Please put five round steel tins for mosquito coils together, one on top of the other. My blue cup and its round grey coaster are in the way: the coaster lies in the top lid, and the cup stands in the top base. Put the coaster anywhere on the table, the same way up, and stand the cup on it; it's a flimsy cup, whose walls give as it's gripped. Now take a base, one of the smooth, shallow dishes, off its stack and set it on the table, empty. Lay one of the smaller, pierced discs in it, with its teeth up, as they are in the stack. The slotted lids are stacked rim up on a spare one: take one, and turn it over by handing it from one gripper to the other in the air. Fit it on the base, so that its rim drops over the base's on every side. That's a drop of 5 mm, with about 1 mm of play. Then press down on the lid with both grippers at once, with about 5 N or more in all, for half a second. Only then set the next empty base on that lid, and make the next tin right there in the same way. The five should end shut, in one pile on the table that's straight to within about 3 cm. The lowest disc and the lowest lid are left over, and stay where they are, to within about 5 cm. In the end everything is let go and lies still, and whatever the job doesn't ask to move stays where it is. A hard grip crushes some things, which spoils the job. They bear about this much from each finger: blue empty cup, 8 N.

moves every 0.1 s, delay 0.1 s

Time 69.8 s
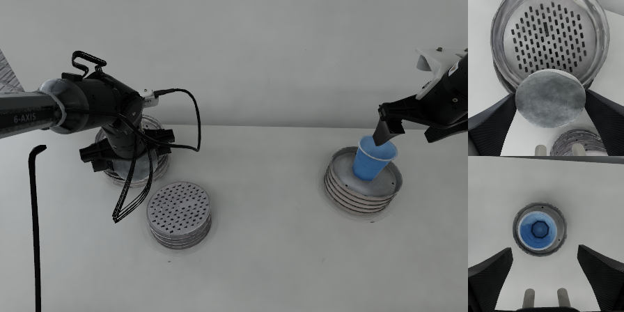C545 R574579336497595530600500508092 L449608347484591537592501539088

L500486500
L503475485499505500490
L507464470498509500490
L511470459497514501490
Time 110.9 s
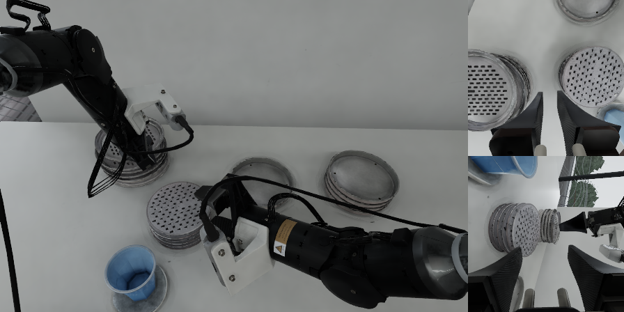C545 R489594310425535556471406520065 L459596337521597514554501416017

hold
hold
hold
hold
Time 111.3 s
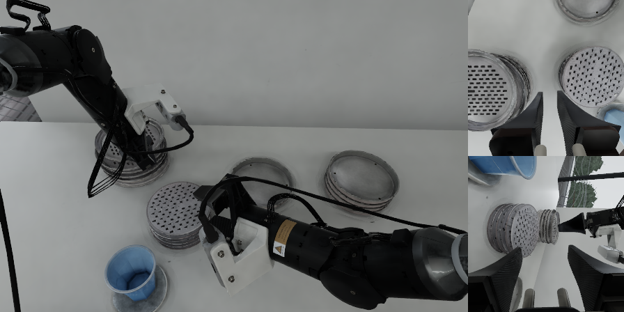C545 R489594310425535557472406520065 L459596337521597514554501416017

hold
hold
hold
R496511504 L501515500
R491521507 L502530500
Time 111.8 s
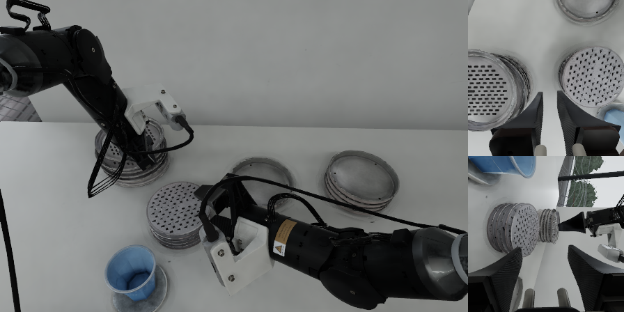C545 R489596310426535557471406521065 L459598337520597514555500416017

R489524509499500501500 L502535501
R492519507 L502532503
R495514505 L501526504
R497506503 L501516504
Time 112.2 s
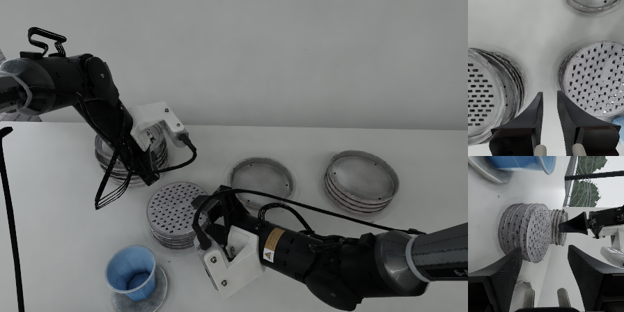C545 R487604312426537556471407522065 L460606336520597514555500417017

R498500503 L501510503
R498496502 L507505498
R499496502 L512504493
R499496502 L511503494
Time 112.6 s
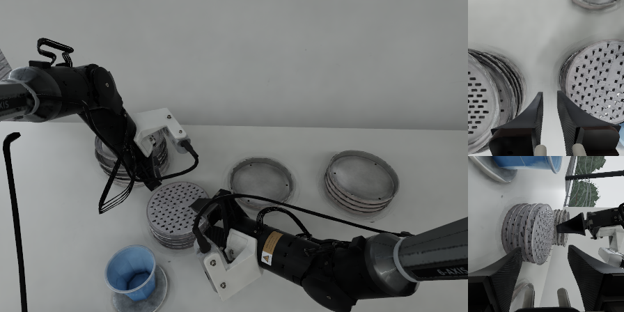C545 R487605312426536557471407521065 L461609335521597513554500416017

R499496502 L511501494
R499497502 L509499495
R499497502 L510499495
R499498501 L506500497
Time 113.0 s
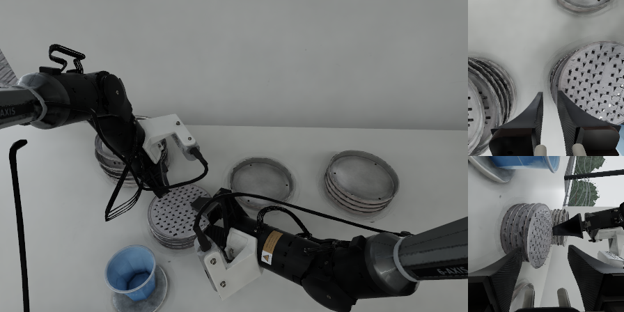C545 R487604312426535557472406522065 L466609332521597513554500416017

L505500498
L505500498
L506500497
L506500497
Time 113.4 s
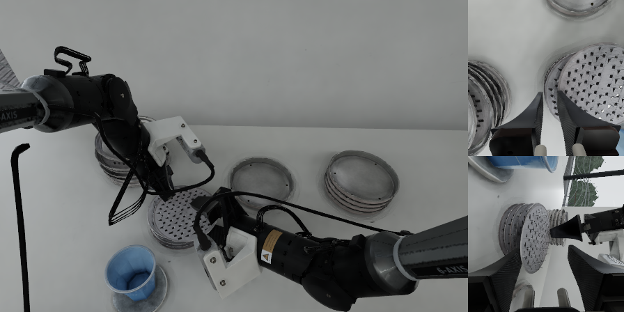C545 R487604312425535557472406522065 L468609331521597513554499416017

L505501497
L503501499
L500501501
L499501502
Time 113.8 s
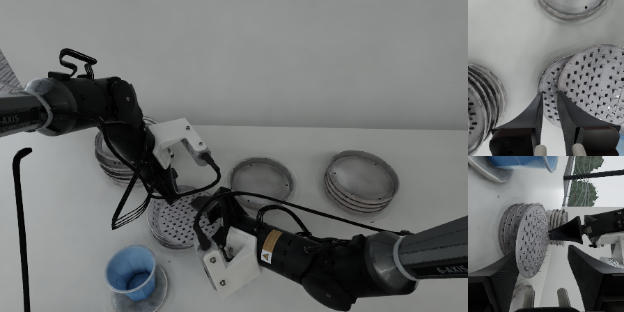C545 R487604312425535557472406522065 L469609330521597513554500416017

L498501502
L498501502
L498501502
L499500502
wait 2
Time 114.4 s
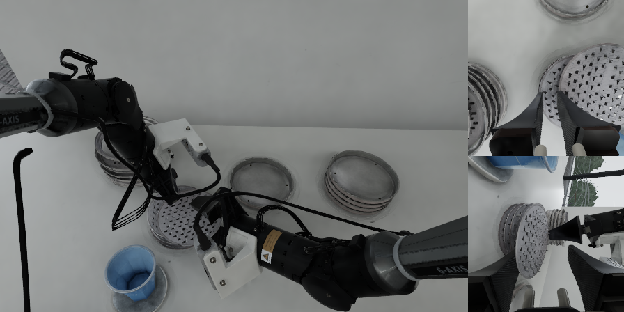C545 R487604312425535557472406522065 L469609330521597514554501416017

hold
hold
R501498499500500500460 L497489502
R503496498500500500460 L493478505
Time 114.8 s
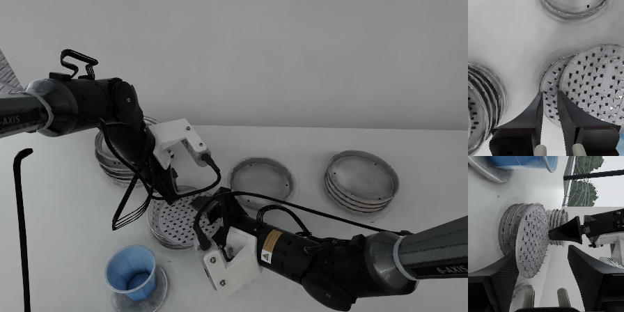C545 R487604312425535557472406522052 L469609330520597514554501416017

R504494497500500500460 L486468509500498499500
R505493497500500500468 L479464513500496499500
R505496496500500499480 L479471511499496500500
R506502495499500498490 L477481511498490500500
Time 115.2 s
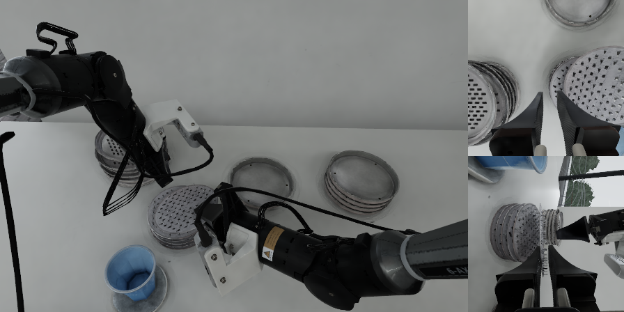C545 R487600312425532557475405520010 L464598335520596517557502418017

R507504494498500497490 L475490512497484500500
R507494496499500497490 L472496515497479500500
R507486498 L469500518497477500500
R512481504499502498490 L468502519496477500500
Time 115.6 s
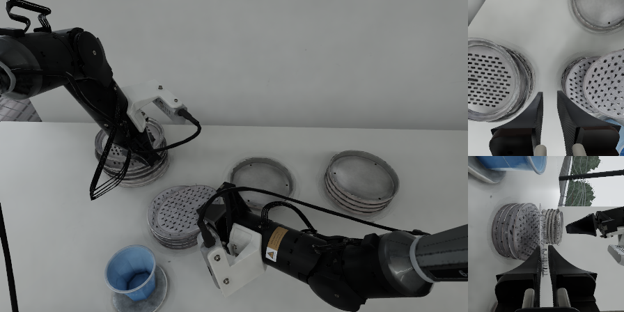C545 R488597312425533557474406520010 L455596341516597520574501433017

R516480509498503498490 L468502519497477500500
R524487517498506497490 L469501518497478500500
R530493523497509496490 L469500517498478500500
R525499519497507496490 L477499512498484500500
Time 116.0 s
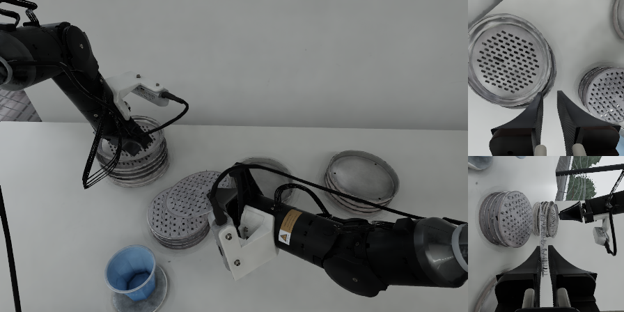C545 R496592318430534562474406523010 L446597347511597521588500453017

R527502520496508496490 L477499513499484500500
R529503523496509496490 L475499514499483500500
R524503519497508497490 L478499512499485500500
R526505521496508496490 L475498513500484500500
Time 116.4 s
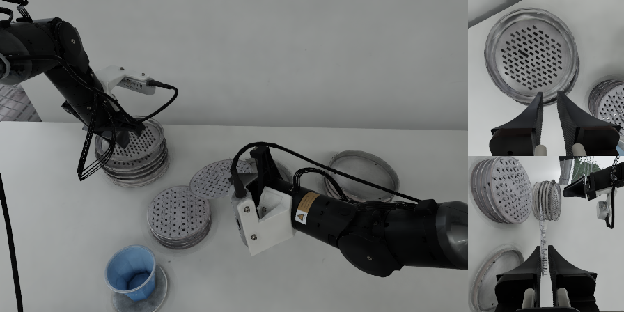C545 R503592324436538567474407527010 L441597351508597522594500467017

R528506523495509496490 L473498514500483501500
R524506519495508496490 L477497512500486501500
R523509518495508496490 L476497512500485501500
R522512517494507496490 L476496512501485500500
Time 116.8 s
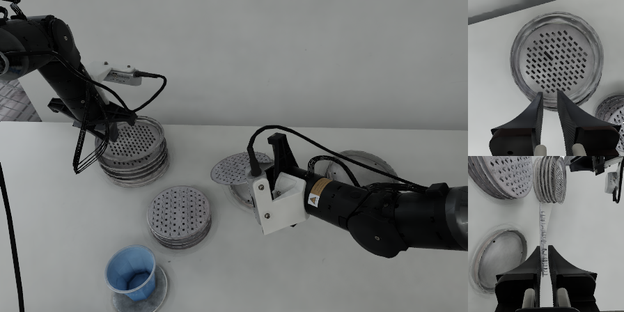C545 R511593331443542571474409533010 L435598355504597523598500483017

R522513518494507496490 L476496512501485500500
R516512512495505496490 L482496507501490501500
R512515508495504496490 L485495506501492501500
R510516506495503496490 L486495505501493501500
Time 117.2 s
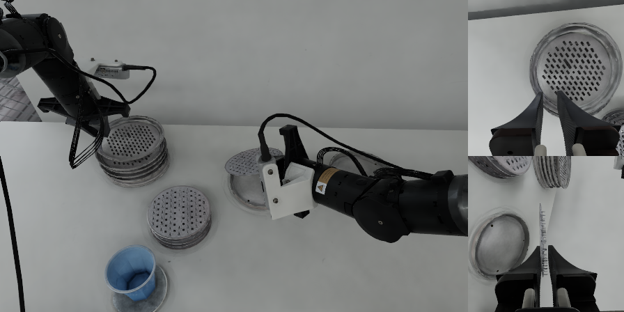C545 R516595336449545573474411537010 L430598358501597524600500496017

R511517506495503496490 L486494506502493501500
R510516505495503496490 L486494505501493501500
R509514504495503496490 L487494505501494501500
R508513504495502496490 L488494505501495502500
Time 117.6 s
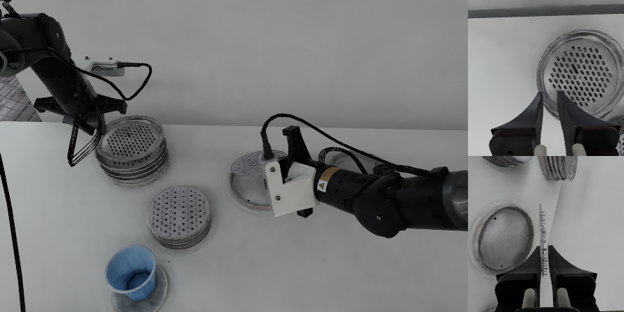C545 R519598338452548573473413541010 L427598360500597525600499502017

R508512504496502497490 L488494504501495502500
R508513504496502497490 L488493503502495502500
R506512502496502497490 L489493502502496501500
R504510500496501498490 L490493502501497501500
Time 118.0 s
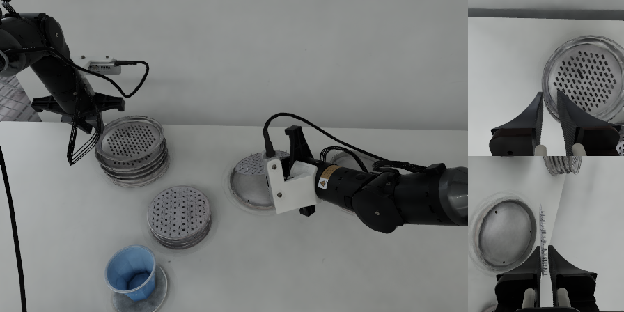C545 R521600340454550573473414543010 L425599361498597525600500507017

R503508499497501498490 L492493502
R503507498497501498490 L494493501
R502507498497500498490 L494493500
R502507498497500498490 L494493500
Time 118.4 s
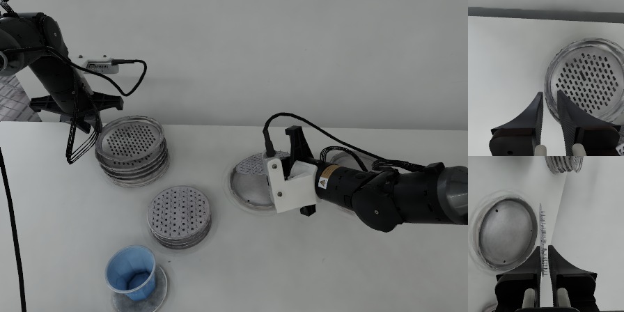C545 R521600340455551573473414543010 L425598362498597525600500508017

R501506498 L495494500
R501504499 L497495500
R500502500 L498496500
L499497500
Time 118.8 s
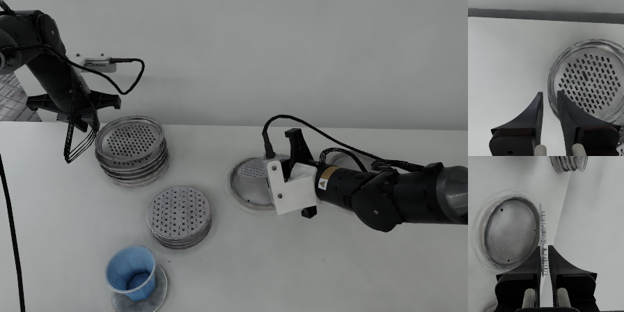C545 R522601339455553572472415545010 L424598362497597525600501509017

L500498500
L500498500
hold
hold
hold
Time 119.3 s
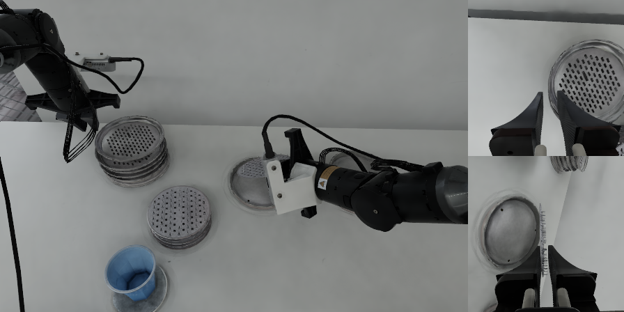C545 R522601339455553572472415545010 L423597362497597525600501509017

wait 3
R500505500 L500509503
R500509500 L500516506
R500511500 L499520507
R500508501 L499523507
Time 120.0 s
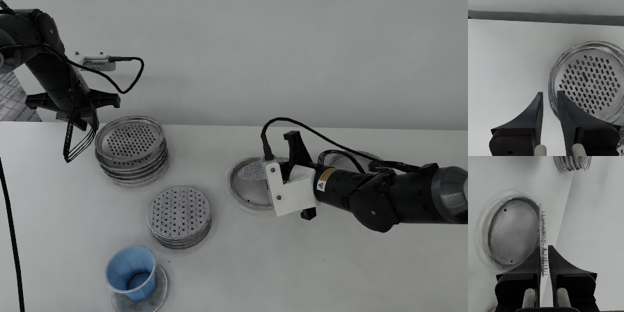C545 R522604339456555571471416547010 L423598363497597526600501509017

R500507501 L500523505
R500508500 L500520504
R501508500 L500517503
R501506500 L501515502
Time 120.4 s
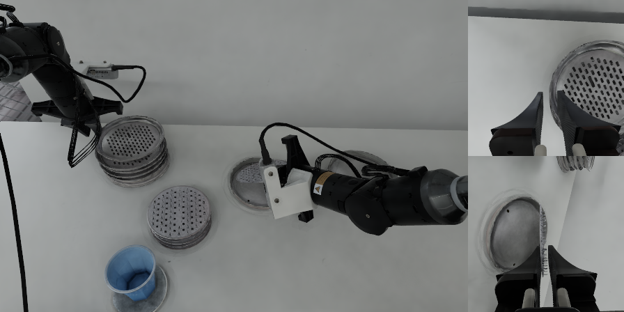C545 R521607340456554571472416546010 L423603363497597525600501509017

R500505502 L501512502
R498504504 L501510502
R498502505 L501508502
R498500505 L501508501
